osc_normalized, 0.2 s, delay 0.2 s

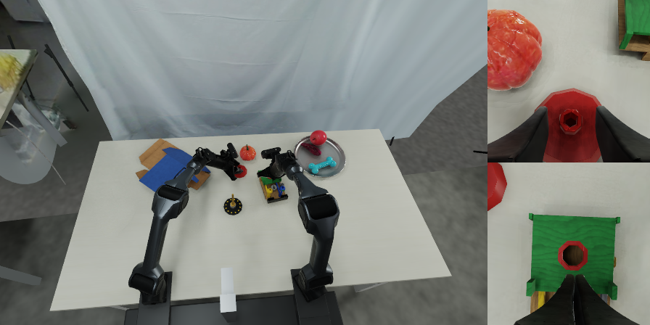R 430 -181 90, 30 6 -95, 22 -98 0, 0. L 503 -30 38, 23 -66 -72, -94 -33 1, 37. Camera -149 -11 1054, 56 -4 -83, -3 -100 3

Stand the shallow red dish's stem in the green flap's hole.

[0.000, 0.000, 0.000, 0.000, 0.000, 0.000, 1.00, 0.005, -0.013, -0.020, 0.000, 0.000, 0.000, 0.28]
